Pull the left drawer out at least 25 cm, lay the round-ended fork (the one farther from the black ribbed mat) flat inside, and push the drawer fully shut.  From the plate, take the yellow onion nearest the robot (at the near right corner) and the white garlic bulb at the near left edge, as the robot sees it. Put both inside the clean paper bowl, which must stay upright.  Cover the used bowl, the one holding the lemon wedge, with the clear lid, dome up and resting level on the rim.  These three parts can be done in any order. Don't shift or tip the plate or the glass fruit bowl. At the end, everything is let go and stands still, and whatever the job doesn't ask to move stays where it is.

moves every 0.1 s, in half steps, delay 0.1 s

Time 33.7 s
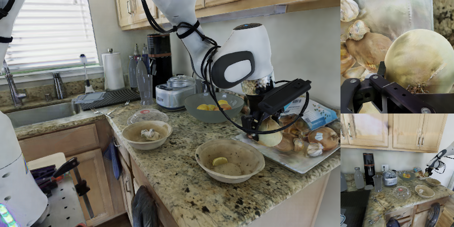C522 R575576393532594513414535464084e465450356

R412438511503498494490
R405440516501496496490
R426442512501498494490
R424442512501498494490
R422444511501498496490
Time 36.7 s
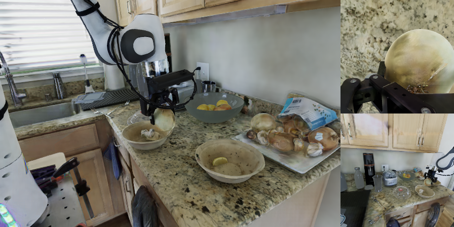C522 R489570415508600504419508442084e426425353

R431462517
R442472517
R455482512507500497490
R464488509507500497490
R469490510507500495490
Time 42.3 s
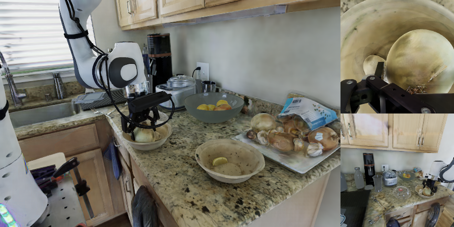C522 R471588420507600505420508441089e431431364

R502506500
R502506500
R502506500
R500504502
hold
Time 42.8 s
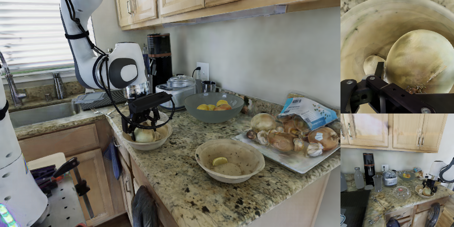C522 R471589420506600505421508440089e432431364

hold
hold
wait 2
R500474500
R500450500
R498406498
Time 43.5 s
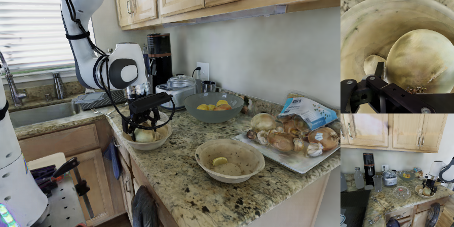C522 R471589420506600506420508440089e431431364

R497368495
R477352514499506494500
R453352530502510490500
R431396542502516488489
R422438546502518488489
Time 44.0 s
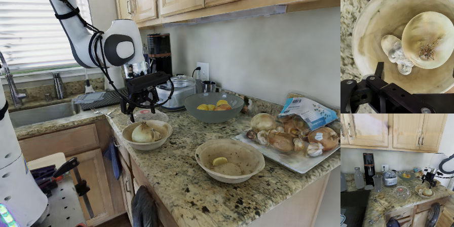C522 R470570427508599508419512442087e422425354

R420474544500520488492
R442494523498516489500
R448498529498516489495
R452498539500518488495
R445498554503520486495
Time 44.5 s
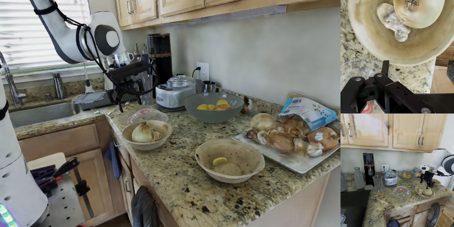C522 R458564437515598510415518450074e416423351

R457502545502516490500
R452506546502514488493
R452510548501514486493
R445512554503516482494
R457510543501514486500
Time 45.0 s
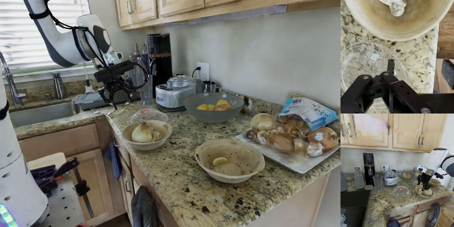C522 R447564448522597513413526458065e416424356

R455516542503512482494
R455520544504510480493
R446526549507510477495
R458522539504508480500
R456526538507506477493
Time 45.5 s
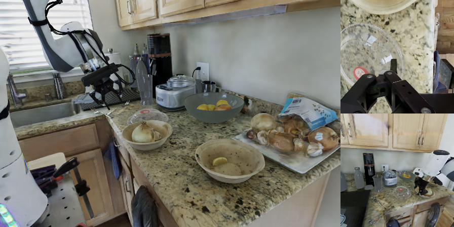C522 R434568457532594516414535463058e416427364

R458530539509504473493
R449536543512504470495
R461530533509504475500
R459536535511500474494
R459538535512498470494
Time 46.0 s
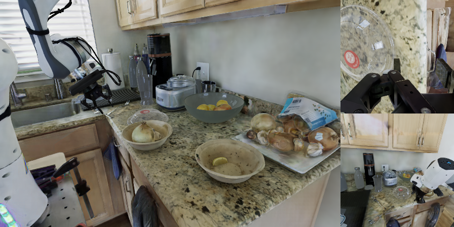C522 R424573463541589520418546465050e415431372

R452546538515496466495
R462536529514498472500
R459540533516496472493
R459542535516494471493
R454546540519492467494
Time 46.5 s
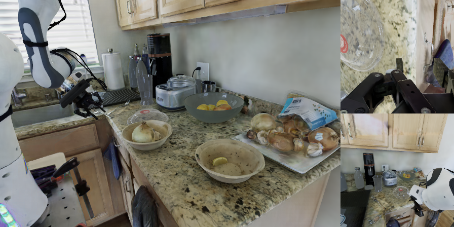C522 R413582467554580527428560465038e410439384

R463536534516494472500
R467548534518494473496
R472556537518494471495
R474566540521494467500
R481554535517494475500
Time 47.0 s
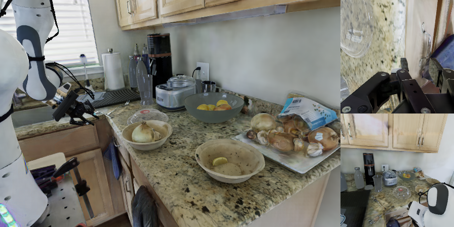C522 R405591470562571533438571465034e405448393

R491564535517496477500
R507568536517498477500
R517576538519498477500
R516560534516498481500
R518564532516500481500
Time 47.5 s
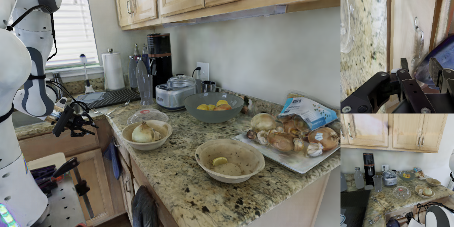C522 R402605472569563537446578468034e399462403

R520566532518500481500
R524568535518500481500
R520556532518498483500
R528546536515496487500
R531532539514496489500
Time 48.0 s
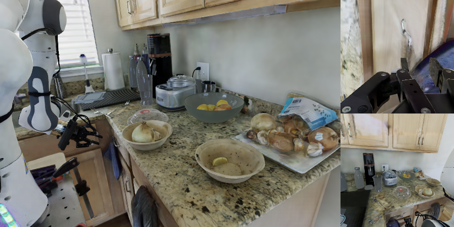C522 R405621474574557537451582471034e395477409

R535520541514496489500
R533512539514496491500
R528508536512496490500
R523504531512494492500
R519502528512494492500
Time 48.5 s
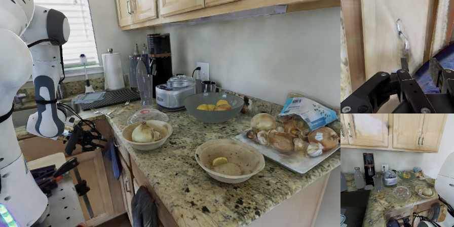C522 R409626477575555537452584473034e395483411

R519502526511494494500
R519502526511494494500
R521502527509494494500
R518498524509494494500
R512496521509494496500
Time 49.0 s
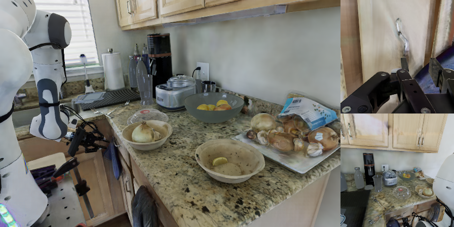C522 R412628479576554537453584473034e395486411

R508492520509494496500
R508490520509494496500
R508490520509494496500
R509490518509494496500
R508490514509496496500
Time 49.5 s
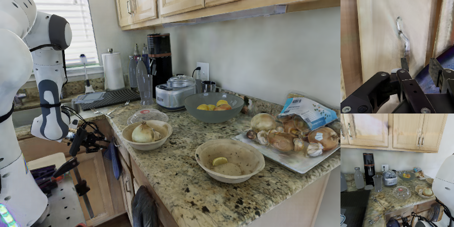C522 R412628480576553539454585474034e395487411

R502492509507496497500
R499494504
R496496501
R498498498
hold
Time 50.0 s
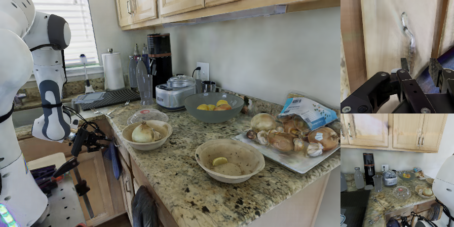C522 R413628481575551542455586476034e395487411

R503498496
R503498496
R503498496
R503498496
R503498496
R503498496
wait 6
R509504506
R518510512
R525514517
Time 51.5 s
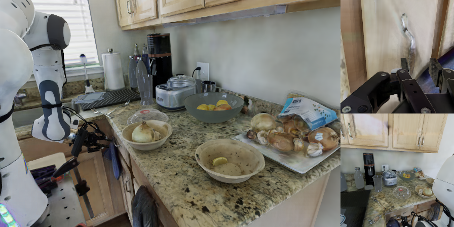C522 R413628481576550542456586476034e395487411

R525518519
R520522520
R509524518
R504528519
R504530519
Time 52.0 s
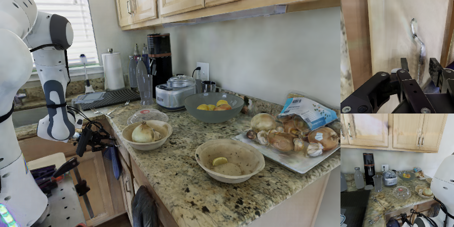C522 R419627482577549542457587477034e397488412

R506532522
R508532522
R506530522
R500528518
R497526516
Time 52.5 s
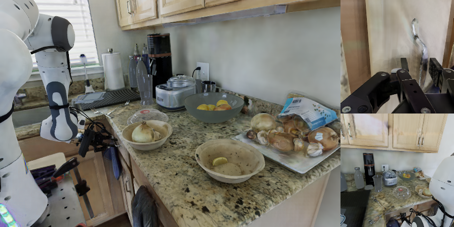C522 R421629484577549542457587477034e397489412

R495524513495500503467
R493522513495498503467
R496518511496500501470
R499514506496500501479
R501506504498500500489
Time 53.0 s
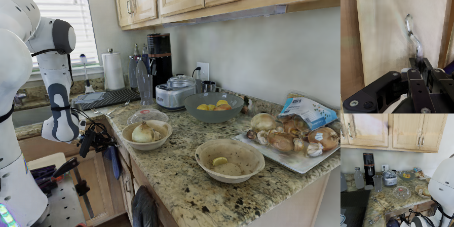C522 R420631485576550542456586476011e397491412

R501504504498500500489
R501504504498500500489
R501504504
R501504504
R501504504
R501504504
R501504504
R501504504
R501504504
R501504504
R501504504
R501504504
R501504504
R501504504
R490502498
R480500490
R458500477
R434500465
R408498449
R388498437
R384498437
R382498436
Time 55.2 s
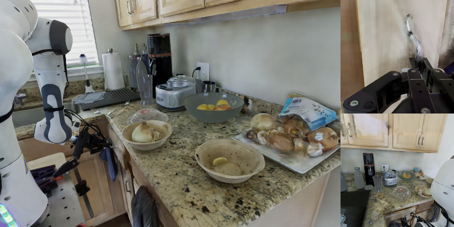C522 R412631481576550541456587476011e394491412

R386498437
R393498442
R393498442
R393498442
R397498443
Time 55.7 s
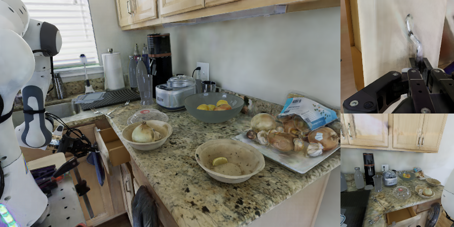C522 R396631472576550541456587476011e386491410

R395498443
R393498442
R397498443
R397498443
R399498446
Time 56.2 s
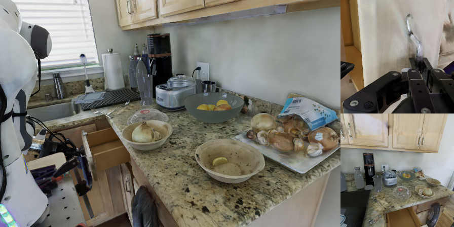C522 R380631463576551541456586475011e378491408

R404498449
R426498459
R435498465
R445498469
R448498472
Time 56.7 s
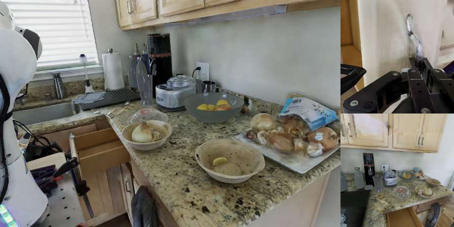C522 R368631456575551542456586474011e372493405

R452498474
R454498475
R458498477
R459496478
R461496480
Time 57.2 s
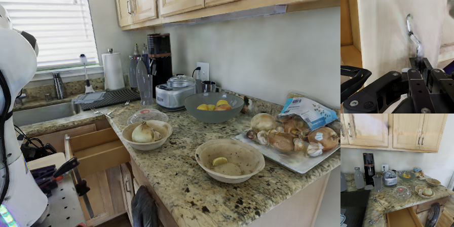C522 R362631453575551542456586474011e369494404

R463496481
R465496481
R471496484502502498520
R474496487502502498520
R478496488502502498520
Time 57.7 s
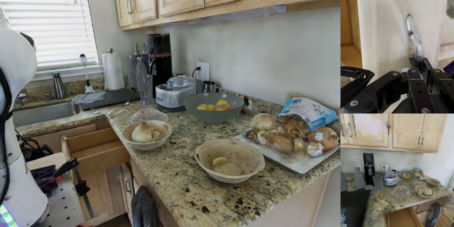C522 R359632452575551542456586475016e368495403

R486496487502502498511
R494492487
R496492487
R498490487
R500490490
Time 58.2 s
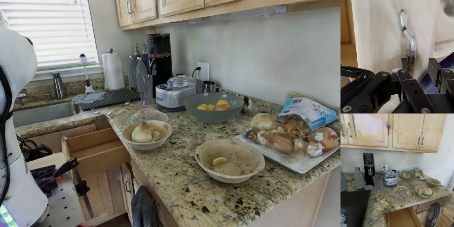C522 R357632452575551542455586475032e367496403

R500492492
R501494496
R502496498
R502496500
hold
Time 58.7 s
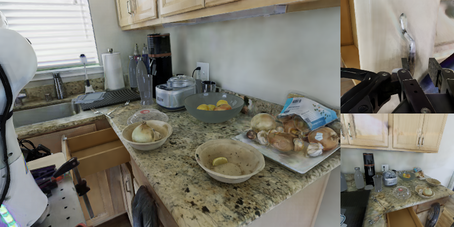C522 R357631451576550542456586476032e366496402

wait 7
R483486491
R467472481
R463432479494500509500
R465396481489498516500
R484362489485498526500
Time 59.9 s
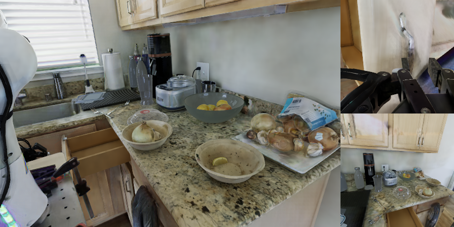C522 R353627449575552540453585476032e367491402

R503342496479496535500
R528340512474492542500
R545342519473488546500
R561364532473484546500
R567382542475480546500
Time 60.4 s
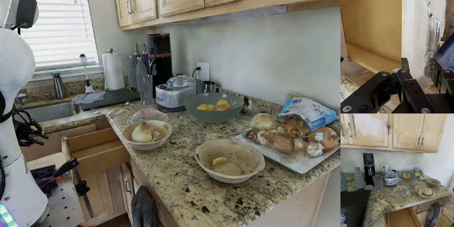C522 R351601453561572533436569467032e383464400

R567412546477478542500
R562432549480478539500
R547452542485480534500
R538458544486480532500
R534458547485478534500
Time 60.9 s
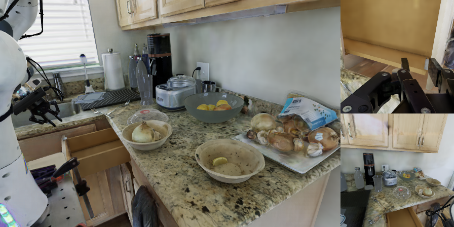C522 R364587464537589527424546454032e405446392

R529460548488480532500
R534456556488478532500
R537454560488478532500
R531456559490480531500
R533456570492480531500
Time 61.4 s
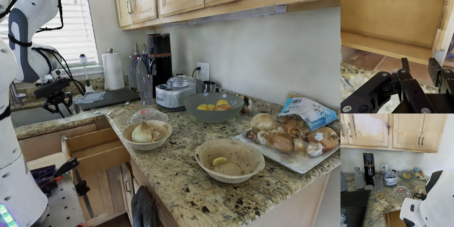C522 R372580473517596521421526444032e417444388

R534458576492480533500
R531464579492478533500
R534476588492478531500
R535488594493478527500
R538498597493480525500
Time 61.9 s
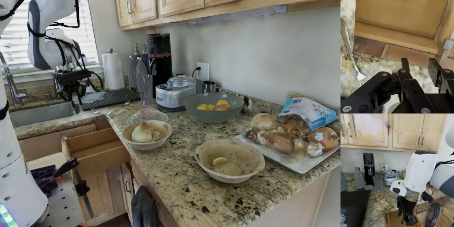C522 R383572485498599515425508435032e430446387

R523502580494484519500
R525510580497484516500
R529514583498484512500
R536516588498484508500
R531514579498486508500
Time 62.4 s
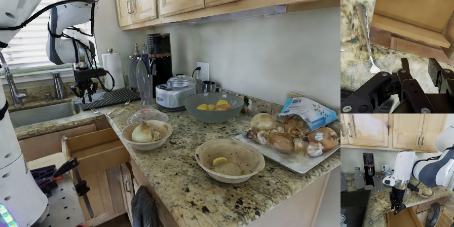C522 R389573496490599512429501429032e437454391

R528516575499488506500
R523518568501490504500
R521518561502490502500
R522518555500490502500
R521518549500492500500
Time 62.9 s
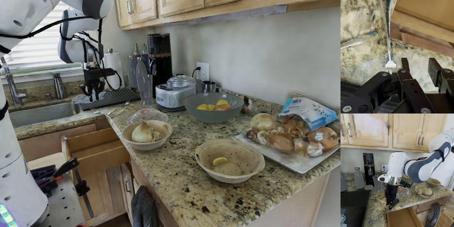C522 R394574506487599511434499425032e439462396

R520518545500492500500
R519516540500494500500
R519516536500494500500
R520516534
R520516534
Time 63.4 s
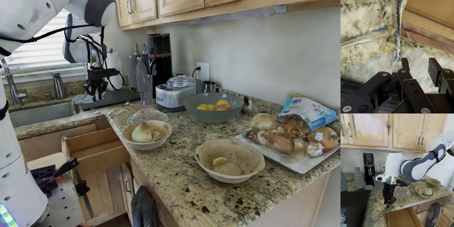C522 R396575510486599510435499424032e439466398

R519514530
R513514525
R512512521
R511512516
R511512516
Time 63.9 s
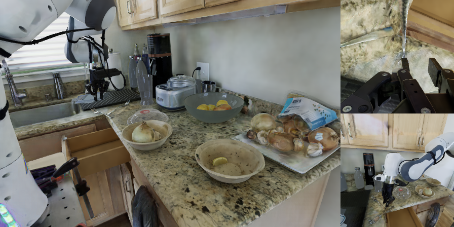C522 R397575512486598510435499424032e439468399

R511512514
R509510514
R506508509
R503504507
hold
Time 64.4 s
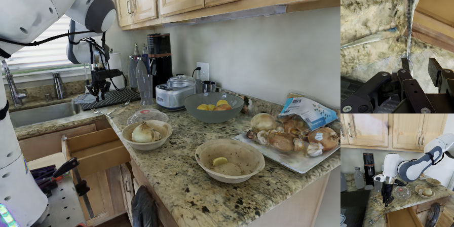C522 R399577514486599510436499423032e438469400

hold
hold
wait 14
R498522500500498500495
R494546501500498500495
R491568504500498500492
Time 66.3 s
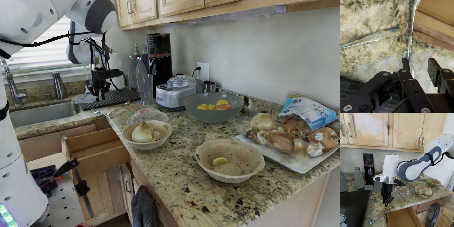C522 R399578514486599510437499423028e438470401

R488580512
R486578520
R486570528506498501500
R490558531508498502500
R492548531508498502500
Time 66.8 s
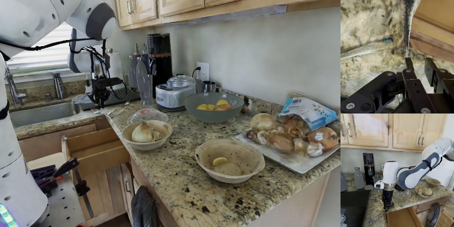C522 R397590512486599507437497423022e437475403

R494538529508498500500
R497532528506498499500
R497530528506498499500
R497530528506498499500
R497530526506498499500
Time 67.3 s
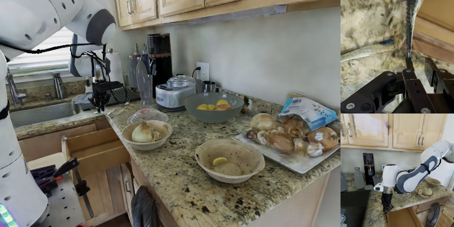C522 R397593513486599507437497423022e436478405

R495532524506498499500
R495532524506498499500
R495528524508498500500
R497522524508498500500
R500520522509498498500
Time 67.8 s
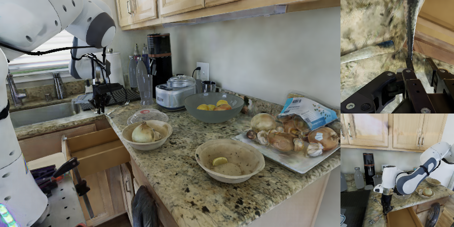C522 R396596514485599507437496423022e435480405

R500516522507498497500
R498516522507498497500
R498516520506498499500
R497516518
R500514512
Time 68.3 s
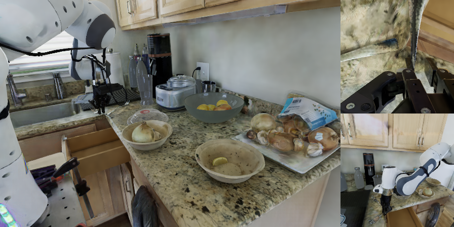C522 R396597515486599509438498422022e435481406

R500508508
R501502504
hold
R500494498
R498494498
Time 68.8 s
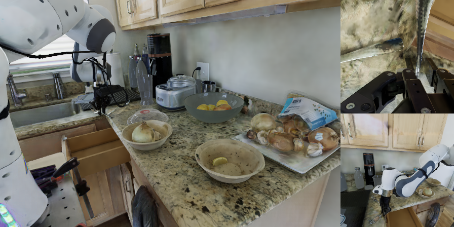C522 R396598517486598510437499422022e435483407

R499496496
R499496496
R499496496
R501496496
R501496496
R501496496
R501496496
R501496496
R501496496
R501496496
R499498496
R499498494
R499500494498500500478
R499500494498500500478
